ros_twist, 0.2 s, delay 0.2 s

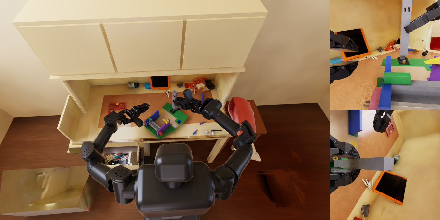R 632 -72 172, 62 60 -50, 70 -72 1, 22. L 635 147 115, 64 -69 -34, -24 25 -94, 21. Camera -165 36 1249, 55 -2 -83, -5 -100 -1

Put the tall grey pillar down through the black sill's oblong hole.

right_twist: {linear: {x: -0.002, y: -0.001, z: -0.005}, angular: {x: 0.00, y: 0.00, z: 0.00}}
right_gripper: {position: 0.000}
left_twist: {linear: {x: 0.000, y: 0.000, z: 0.000}, angular: {x: 0.00, y: 0.00, z: 0.00}}
left_gripper: {position: 0.022}
